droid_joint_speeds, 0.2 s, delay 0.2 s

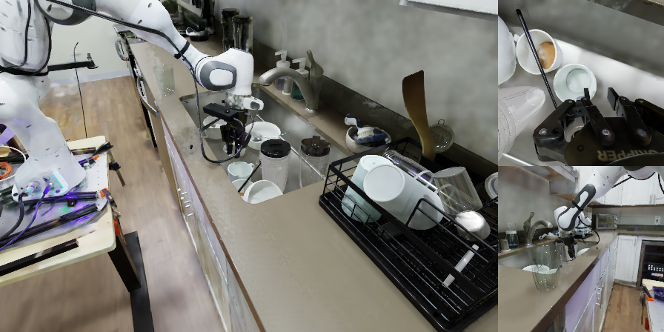R joints -15 30 -1 -104 -16 126 -24, 578 -206 -75, -20 -18 -96, -36 93 -10, 37. Camera 298 -952 499, 33 71 -62, 91 -42 0

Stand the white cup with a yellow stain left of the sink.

[-0.01, 0.11, -0.02, -0.04, -0.02, 0.14, 0.02, 0.58]
